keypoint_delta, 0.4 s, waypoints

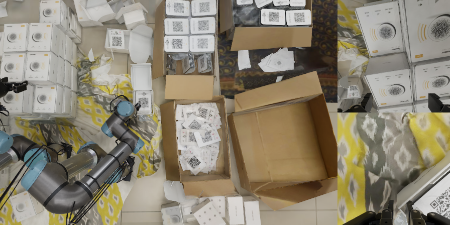R -213 1443 132, -1 100 0, 65 1 76, 22. L -705 1089 256, 8 87 48, -98 -2 19, 88. Camera 1529, 0 100 10, 100 0 0

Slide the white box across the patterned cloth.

R496500470496499497504499503
